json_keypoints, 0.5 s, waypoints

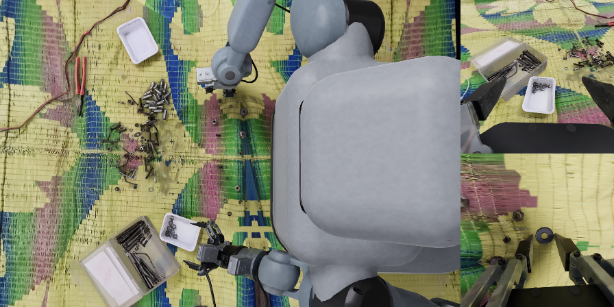R 178 -270 13, 0 0 -100, 9 -100 0, 32. L 292 202 223, 79 -14 -59, -18 -98 -1, 101. Camera 174 20 1358, 0 -6 -100, -100 0 0
{"right": {"points": [178.3, -269.3, 132.6, 176.0, -243.6, 12.5, 180.7, -295.6, 12.6]}, "left": {"points": [197.1, 218.9, 294.0, 281.5, 142.3, 222.7, 303.2, 261.7, 223.4]}}

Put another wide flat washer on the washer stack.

{"right": {"points": [174.4, -265.3, 143.2, 172.8, -245.6, 23.1, 176.4, -285.7, 23.2]}}
